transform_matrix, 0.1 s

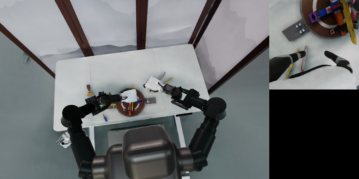R 455 -91 154, 1 18 -98, 51 84 16, 36, tips -31 127 185, -37 178 193, -34 130 137, -57 133 135, -75 133 133. L 399 20 113, 2 -3 -100, -7 -100 3, 5, tips 45 135 178, 51 158 186, 48 129 136, 70 130 131, 89 132 128. Camera 40 19 1244, 36 -2 -93, -8 -100 -2
right matrix: -0.859 0.512 0.013 0.455 0.505 0.843 0.184 -0.091 0.083 0.165 -0.983 0.154; gripper: 0.036; thumb: -0.031 0.127 0.185; index: -0.037 0.178 0.193; middle: -0.034 0.130 0.137; ring: -0.057 0.133 0.135; little: -0.075 0.133 0.133
left matrix: 0.997 -0.074 0.019 0.399 -0.074 -0.997 -0.030 0.020 0.022 0.029 -0.999 0.113; gripper: 0.005; thumb: 0.045 0.135 0.178; index: 0.051 0.158 0.186; middle: 0.048 0.129 0.136; ring: 0.070 0.130 0.131; little: 0.089 0.132 0.128

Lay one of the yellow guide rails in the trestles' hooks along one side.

right matrix: -0.860 0.511 0.013 0.455 0.504 0.844 0.184 -0.091 0.083 0.165 -0.983 0.155; gripper: 0.040
left matrix: 0.997 -0.080 0.017 0.396 -0.079 -0.997 -0.025 0.015 0.019 0.024 -1.000 0.106; gripper: 0.000; index: 0.051 0.159 0.186; ring: 0.069 0.130 0.131
